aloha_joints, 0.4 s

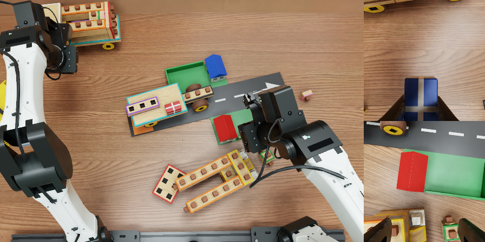R joints 21 72 58 -53 -1 0, 268 -147 170, 39 16 -91, 35 -94 -1, 61. L joints 13 119 108 -60 5 14, 468 340 158, 35 -2 -94, -4 -100 0, 25. Camera 31 40 899, 34 -1 -94, -2 -100 0
[0.230, 2.073, 1.891, -1.055, 0.090, 0.248, 0.26, 0.365, 1.251, 1.019, -0.919, -0.015, -0.002, 0.65]

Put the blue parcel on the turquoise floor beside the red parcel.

[0.011, 1.977, 1.898, -1.160, 0.293, 0.665, 0.00, 0.365, 1.251, 1.019, -0.919, -0.015, -0.002, 0.66]
